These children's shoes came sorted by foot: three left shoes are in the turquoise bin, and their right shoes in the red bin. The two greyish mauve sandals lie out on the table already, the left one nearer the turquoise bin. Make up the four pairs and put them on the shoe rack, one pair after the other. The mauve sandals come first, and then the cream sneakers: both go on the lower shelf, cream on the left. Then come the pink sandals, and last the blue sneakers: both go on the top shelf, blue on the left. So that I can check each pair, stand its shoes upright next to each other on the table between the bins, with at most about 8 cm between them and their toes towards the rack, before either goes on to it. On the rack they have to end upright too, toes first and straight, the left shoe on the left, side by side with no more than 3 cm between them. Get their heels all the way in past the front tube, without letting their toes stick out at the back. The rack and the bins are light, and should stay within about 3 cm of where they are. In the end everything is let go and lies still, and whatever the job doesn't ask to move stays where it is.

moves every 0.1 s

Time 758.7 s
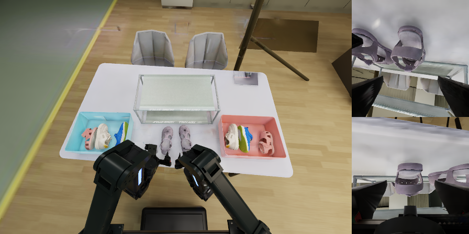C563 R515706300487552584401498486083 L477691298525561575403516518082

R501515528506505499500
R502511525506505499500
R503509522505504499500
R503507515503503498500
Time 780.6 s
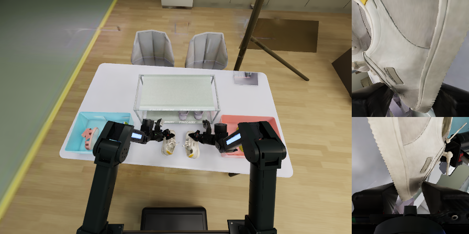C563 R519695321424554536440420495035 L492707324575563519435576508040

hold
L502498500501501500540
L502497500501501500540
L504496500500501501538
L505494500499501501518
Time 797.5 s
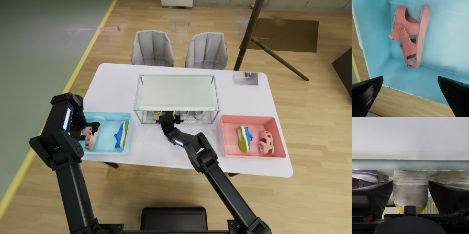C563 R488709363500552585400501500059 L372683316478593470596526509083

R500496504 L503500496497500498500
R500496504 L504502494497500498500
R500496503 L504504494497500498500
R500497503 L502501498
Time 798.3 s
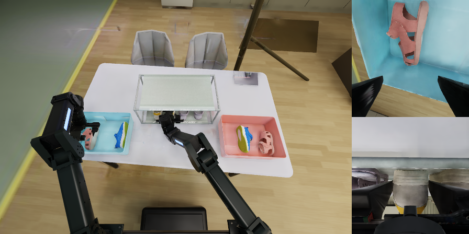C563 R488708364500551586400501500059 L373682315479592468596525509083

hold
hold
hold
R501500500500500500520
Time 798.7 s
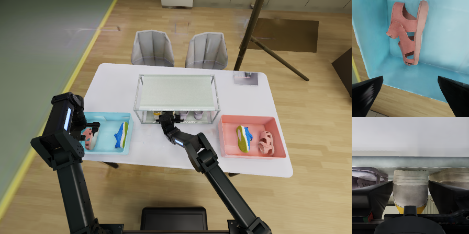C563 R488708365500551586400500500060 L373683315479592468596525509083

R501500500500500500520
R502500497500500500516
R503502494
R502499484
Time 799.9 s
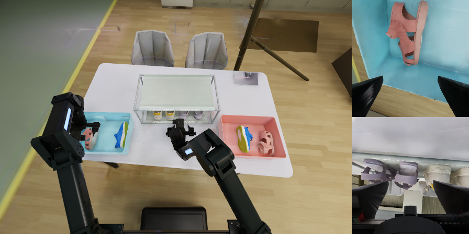C563 R510698338510556583401511505077 L373683315479592468596525508083

R569480488489503490500
R568482487486500492500
R567481486484499494500
R569480485485499495500
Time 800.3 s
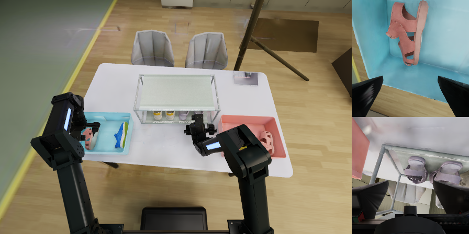C563 R538688335519565573402521507077 L373683315479592468596525508083

R568482483486500496500
R565485481487501496500
R562486480488502495500
R564488479488504493500
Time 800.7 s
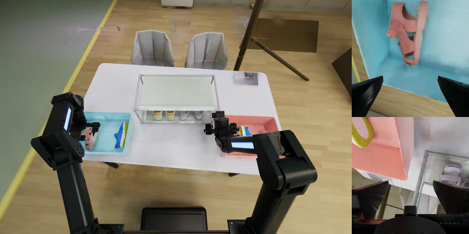C563 R561682331525572564404527508077 L373683315479592468596525508083

R568490479488506492500
R571493480486507494500
R571495481485507496500
R567498483485506500500
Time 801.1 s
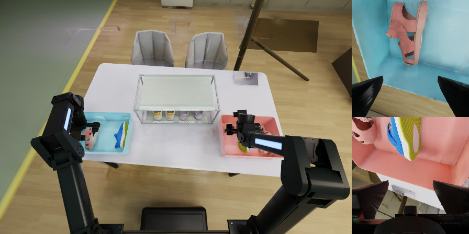C563 R589677326539577550408537514077 L373683315479592468596525508083

R563500484484505503500
R563505485484504505500
R565510483483504507500
R560515482484503507500
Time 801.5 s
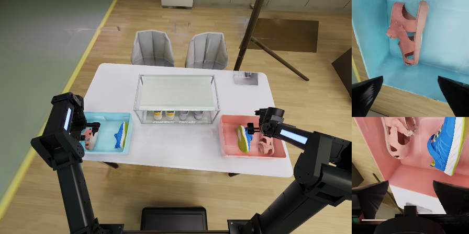C563 R620677322540586531409537516077 L373683315479592468596525508083

R555515482486503506500
R537514486489501505500
R521512490492500504500
R505508494495499504500
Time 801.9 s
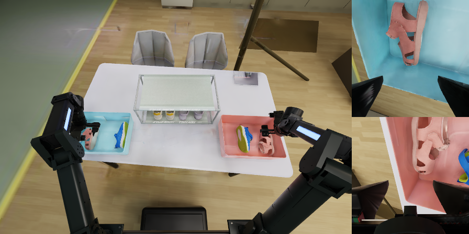C563 R636681319540590520408537516077 L373683315479592468596525508083

R498506495497499504500
R495504496498499503500
R495503497499500503500
R495503497
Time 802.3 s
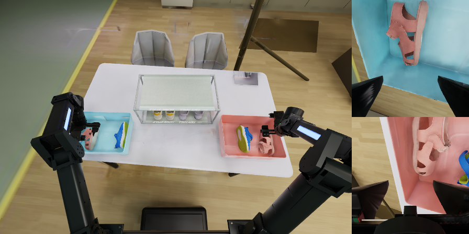C563 R636681318539590519408536515077 L373683315479592468596525508083

R495503497
R496503498
R497502498
R498501499
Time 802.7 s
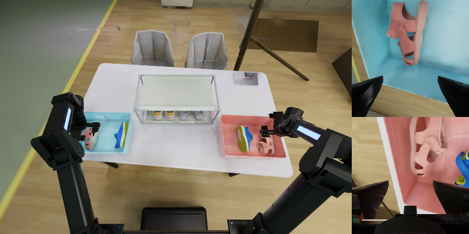C563 R635682318537591519407535515077 L373683315479592468596525508083

hold
hold
hold
R500507501500499500494 L498506499500501500500
R501514502500499500495 L496513498500502499500
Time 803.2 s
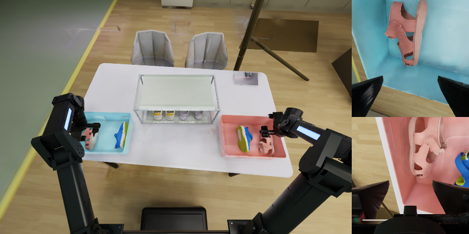C563 R635683318537591518407534515074 L373684315479592467597524508083

R501527504 L492523497501503499500
R502534507 L489531496501504499500
R502536508 L488533497501503499500
R502533509 L489531498501503499500
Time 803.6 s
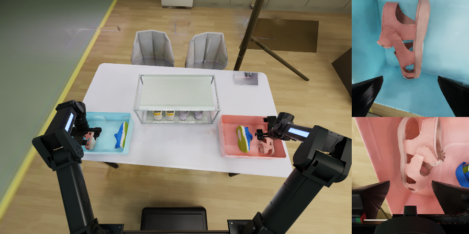C563 R635696319536592517407534514072 L370695313480593468597523504083

R501528509 L491527497
R500524508 L491524497
R499519507 L492521497
R499516506 L492520497
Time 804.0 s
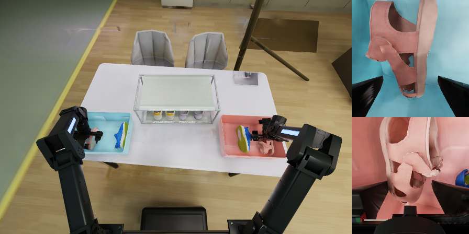C563 R634706320536592518407533514072 L368705312480593469598522503083

R500510505 L493513499
R500506503 L494508500
R500502502 L496503501
R500501502 L497501501
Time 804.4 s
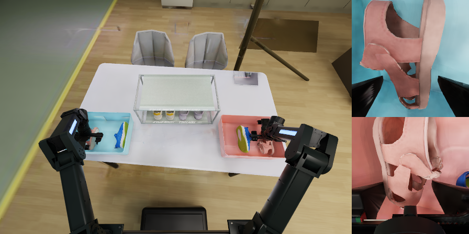C563 R634708321536592519407534514072 L367708311480593469598522503083

R500500502 L498500500
L498500500
hold
L498499500
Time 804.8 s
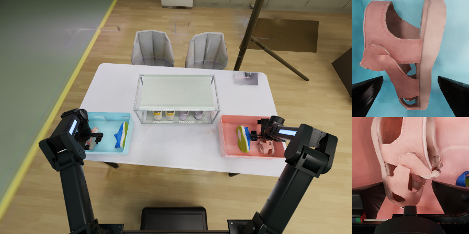C563 R634708321536591519407534514072 L366708311480593469598522503083

L498499500
hold
hold
hold
R501500500500500499460 L499499501501500501460
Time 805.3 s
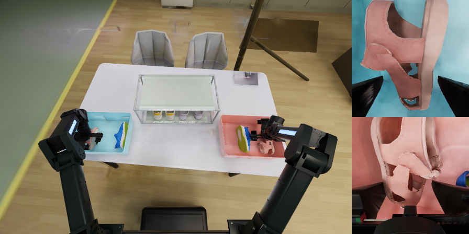C563 R635708321537591519407534514065 L366708311480593469597522503076

R502499500500500499460 L499499501501500501460
R501500500500500500460 L499498500500499501460
R502499499500500500460 L500497501500499501460
R502499500500500500460 L500498500500499500460
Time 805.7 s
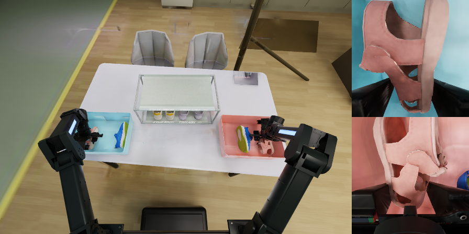C563 R635708322537591519407535514049 L366708312479593470597523503046

R501499500500500500460 L500499499500500500460
R501494500 L501497499500500500460
R501488499 L500495500
R501471499 L499482502
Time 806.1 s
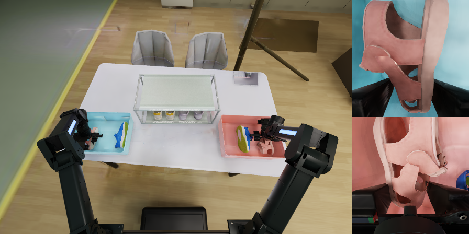C563 R634706321537591518407534514049 L366707311480593469597522503046

R501455500 L499471501
R501442501 L500454500
R499438499 L500445499
R483445495501500504490 L508444499499505497490
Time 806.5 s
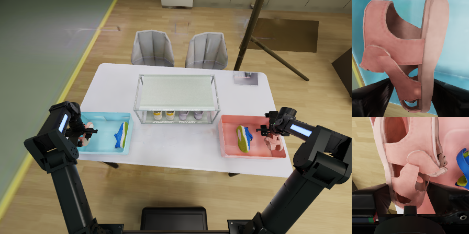C563 R634685322537591520407535515049 L366689312479593471597523503046

R469454494502500508490 L515447500500509495490
R449469493504499513490 L536462505501522489490
R437478492506499516490 L553475510503532483490
R429484491507500519490 L568488514508542480490
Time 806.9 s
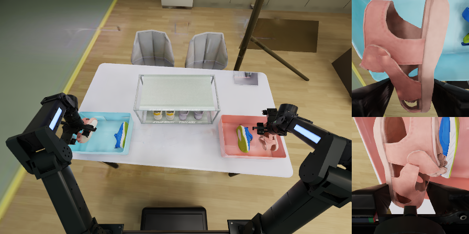C563 R616674319523594525403519515049 L380675313485596477597509476046

R426486491507500520490 L575495516512548479490
R424489493507500521490 L576499516516551481490
R423492494507499522490 L576502517518552482490
R424496498506499522490 L577503517521554483490
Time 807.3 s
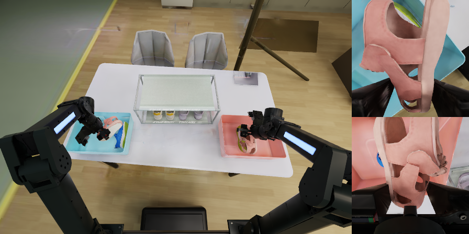C563 R587672315497595531401492514049 L408675315503600498565497424045

R424499501506498522490 L576503517523554484490
R427504503505497522490 L573504516525552486490
R430506505503497521490 L570506515526550487490
R431513508501497521490 L570512513529550487490
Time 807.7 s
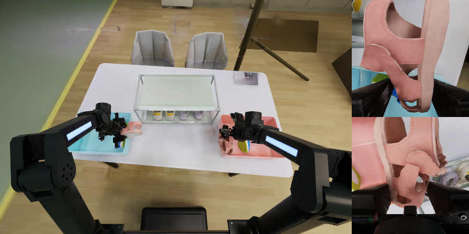C563 R559675316471590534406466510049 L435679318526595516507514401045

R428519507500496522490 L572516512532551487490
R428524506499495522490 L573520512536550487490
R430525508499494521490 L572523511538549487490
R431527509499494521490 L569523514541547488490
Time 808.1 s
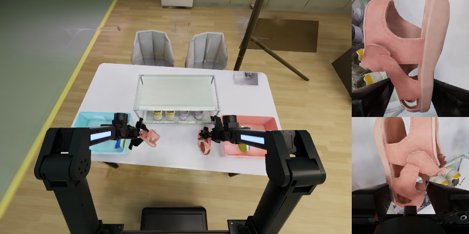C563 R533686317447580527418443506049 L461689320553581526458552426045

R432527508500494521490 L567521516544546488490
R440524505500495518490 L561519517543541489490
R449519503501495516490 L555518517541537490490
R469509504502497510490 L537516514530526492490
